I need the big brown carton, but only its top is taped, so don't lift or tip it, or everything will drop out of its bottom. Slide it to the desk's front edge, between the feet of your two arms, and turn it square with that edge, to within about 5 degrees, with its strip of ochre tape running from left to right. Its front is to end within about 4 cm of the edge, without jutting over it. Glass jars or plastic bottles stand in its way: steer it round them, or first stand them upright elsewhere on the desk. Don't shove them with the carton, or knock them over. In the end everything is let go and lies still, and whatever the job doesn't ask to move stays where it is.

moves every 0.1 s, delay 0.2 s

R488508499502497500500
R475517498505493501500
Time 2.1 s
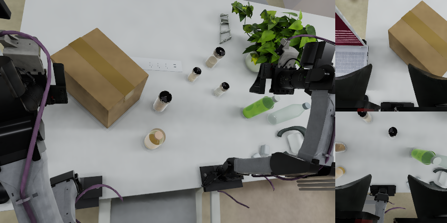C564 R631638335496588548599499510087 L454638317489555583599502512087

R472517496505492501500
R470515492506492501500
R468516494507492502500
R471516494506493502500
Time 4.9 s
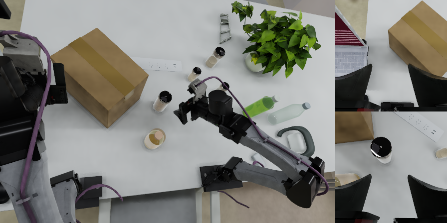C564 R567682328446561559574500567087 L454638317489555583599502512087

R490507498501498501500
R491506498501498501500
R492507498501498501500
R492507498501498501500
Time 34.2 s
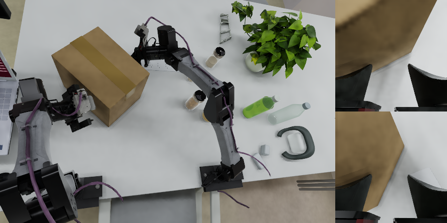C564 R509690375408540502521543588086 L481687317573551545540521411086

R487482446494486505500 L525495490506506496500
R491483446493484504500 L531495487506506496500
R493483445493483504500 L536494483505505496500
R495483442493481505500 L541494479504504496500
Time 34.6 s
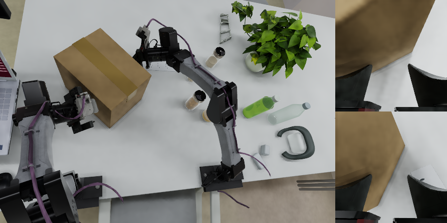C564 R512690373409540502521543588085 L483687316573552546538525411086

R498483440493479506500 L544494476503502496500
R499483437493477506500 L545494475503501496500
R499483435493476506500 L543494475503499497500
R497482435493476507500 L539494478503497498500
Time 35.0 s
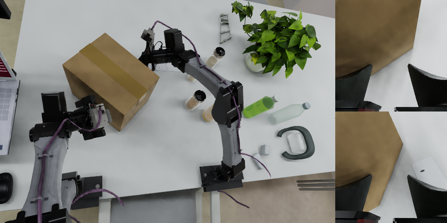C564 R518691370410543499519543588085 L493688310571553547536531412086

R495481435493477508500 L535494481503495499500
R493481436492478509500 L528494486504493499500
R493482436491478508500 L523494491505491500500
R493482437491479508500 L517494496506488501500
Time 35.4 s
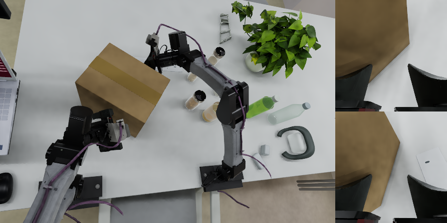C564 R525691365411545491513542590085 L507688300571553546534532411086

R492481439491480509500 L514494499507487502500
R492481440491481509500 L511495501508485502500
R494481442490481508500 L509495503509483502500
R495481443491482508500 L508496504509481503500
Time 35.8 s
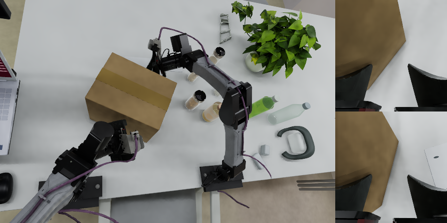C564 R529692360413547483505542590085 L518689292571554545532532411085

R494481446492483508500 L506497506510479503500
R493481447493484508500 L506497508511478503500
R495481447493484507500 L505498507511477504500
R496482446493484506500 L505498506510477504500
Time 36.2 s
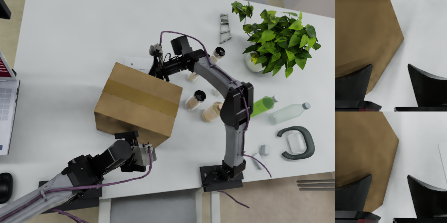C564 R533692353416547474498545589085 L526689285569555546531535412085

R495482447493485506500 L505496505510477503500
R492482450494486507500 L504495507509478501500
R490483452493488507500 L503493508509480499500
R489483454492489506500 L503491508508482497500
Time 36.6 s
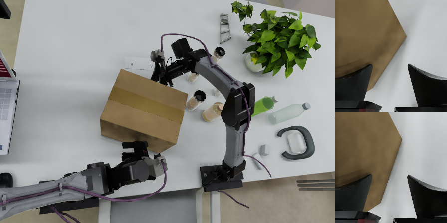C564 R537692347420549467490544589085 L532692279561558554533543416085

R489484454491490506500 L503490508507485496500
R488484456491491505500 L503490508506486495500
R487484457491492505500 L503489508505488495500
R488485458490492505500 L503489508505488495500
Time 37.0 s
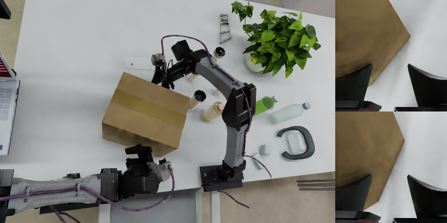C564 R539692344421549463485542589085 L534694277554558561538547421085

R488485457490493504500 L504489507505489496500
R488486458490493504500 L504489507506490496500
R488485460490494504500 L502488510506491496500
R487485462490494504500 L500488512506491495500
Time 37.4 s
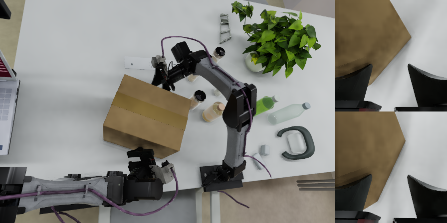C564 R539692341422549461482542589085 L536694275552558563541547422085

R487486463490495504500 L499488513505492495500
R487486464489495504500 L499488513505492496500
R487486464489495504500 L499488513506492496500
R487486464489495504500 L499488513506492496500
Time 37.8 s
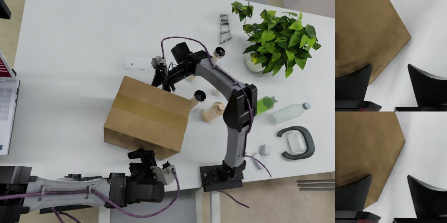C564 R539692341422549461481541589085 L537694275552558563542547422085

R487486464489495504500 L499488513506492496500
R487486464489495504500 L499488514506492496500
R487486464489495503500 L499488514506492496500
R488488459489493503500 L503489508506491497500
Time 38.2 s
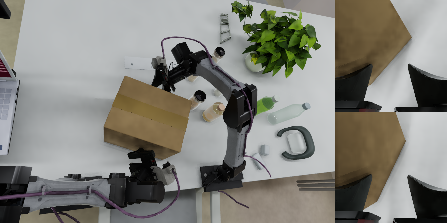C564 R539692341422549461481541589085 L537694275551558563542547423085

R490490454489492503500 L508490503507490497500
R491492446490489503500 L515490495508488496500
R492494440490488503500 L520490491508486495500
R492496436490486502500 L523489488508484494500
R492498434491485502500 L524488488509483492500
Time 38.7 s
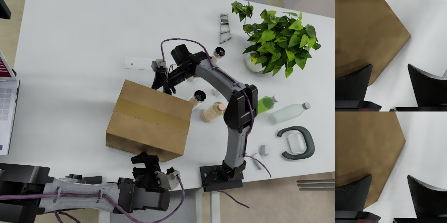C564 R540692336424549457477542588085 L540695270548559565540551424085

R493498433491485501500 L524488489509483491500
R494498433492485501500 L525487490510483491500
R495498433491485500500 L525486492511483490500
R496498436491486499500 L524486495511484490500
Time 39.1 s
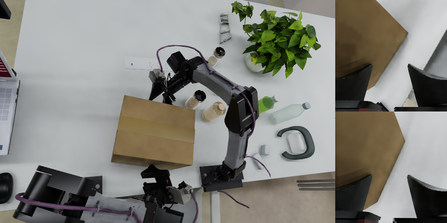C564 R540693325429548448466542584085 L548697259542561568542553426085

R497498445492489499500 L518486503511486489500
R500497449492492498500 L515486507512489490500
R503497452492493498500 L511486509512491492500
R504498453492494498500 L509487510513493493500
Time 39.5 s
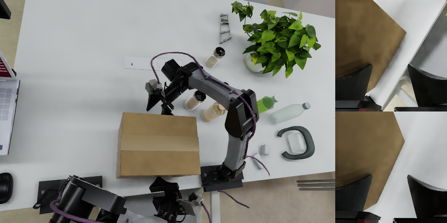C564 R539693315435547440457542580085 L556697249537561570549552430085

R503498456491495498500 L508487512513493494500
R503498459491496497500 L507487515513494495500
R502498463491497497500 L505487519513495495500
R503498464491497497500 L505487519513495495500
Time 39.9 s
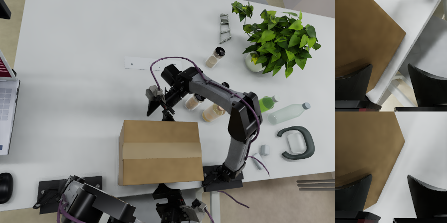C564 R540693309437547438454541579085 L558697245536561571551551431085

R504498463491497496500 L504488518513496495500
R505498461490497496500 L505488516514497496500
R505498461490498496500 L505488516514497496500
R505498464490498496500 L504488519514497496500
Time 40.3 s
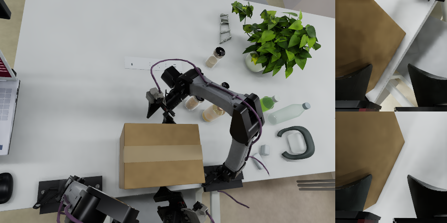C564 R540693307437546438453540578085 L559697242536560571552550431085

R504498467490498496500 L503488522513496496500
R503498469490498495500 L502488524513496496500
R503498469490498495500 L502488524513496496500
R503498469490498496500 L502488524513496496500
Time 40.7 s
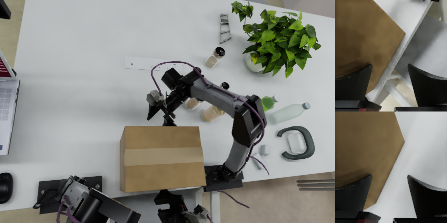C564 R541693305437546438452540578085 L560697241537560571551550431085

R503498469490498496500 L502488525513496496500
R503498469490498496500 L502488524513496496500
R503498470490498496500 L502488524513496496500
R503498469490498496500 L502488524513496496500
R502499479493499497500 L501491518510497497500
R502499489496499498500 L501494512507498498500
R501500497498499499500 L500497506503499499500
R500500505500500500500 L500500500500500500500
R501498512 L499498491
R502497518 L499495483
R507490520501503502500 L496486482502499495500
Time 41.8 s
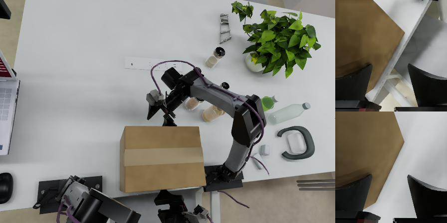C564 R540692306438547437452540578085 L559698240536562570551550430086

R512484520504506504500 L494478485500498491500
R519471516505509505500 L487465491499498489500
R524457513506511505500 L484452493497498486500
R527449510507512506500 L483441493495498483500
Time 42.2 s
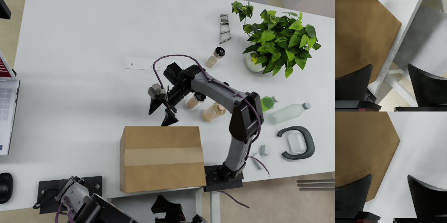C564 R542690312435546440454540580085 L555696234535563570546554429086

R529450507506512505500 L483439493494498482500
R521470501501509502500 L492458496495497485500
R513487496498505500500 L501476499497497487500
R507499493496503499500 L505489503499497491500
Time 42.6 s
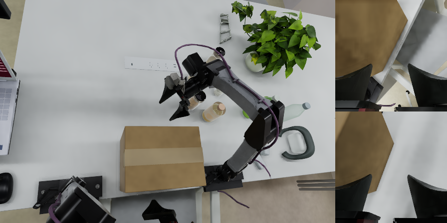C564 R549675318426547453461527588085 L547680230539563567548548427086

R506501493496502499500 L503491505501498493500
R505500493496502499500 L503491505501498493500
R505500494497502499500 L504491505501498493500
R504498496 L503491505501499494500
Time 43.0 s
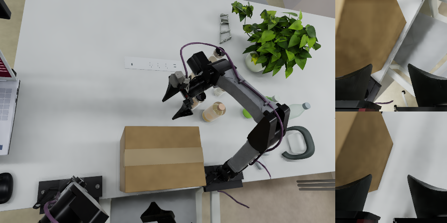C564 R550673318425547454463527589085 L547678229541563566551544426086

R503497498 L503492504502500495500
R501497499 L501495504502500497500
L500499503
L499501501
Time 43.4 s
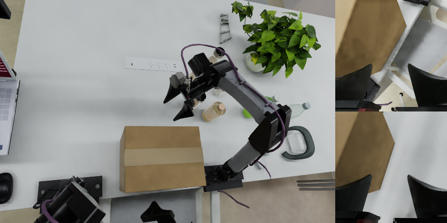C564 R551673317424547454464529589085 L547676230543561567554541427086

L499502501
L499502501
L498502501
L498502501
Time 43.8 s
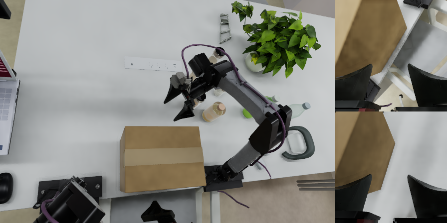C564 R551673316424547454465530589085 L548675231544559567555541427086

L499502500
hold
hold
hold
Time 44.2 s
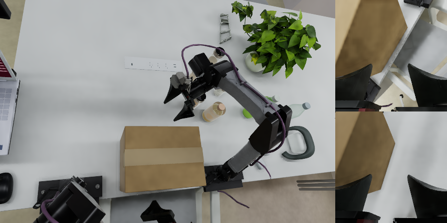C564 R551673316424547454465530589085 L547676231544559568555542428086

hold
hold
hold
hold
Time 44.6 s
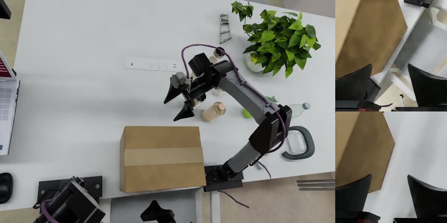C564 R551673316424547454465530589085 L547676231544559568555542428086

hold
hold
hold
hold
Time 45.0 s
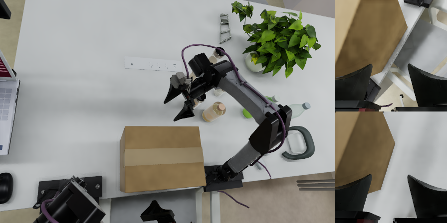C564 R551673316424547454465530589085 L547676231544559568555542428086

hold
hold
hold
hold
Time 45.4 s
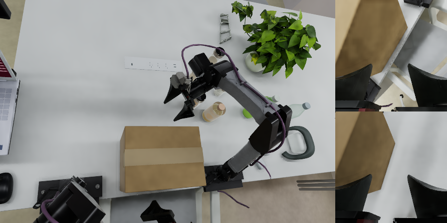C564 R551673316424547454465530589085 L547676231544559568555542428086

done
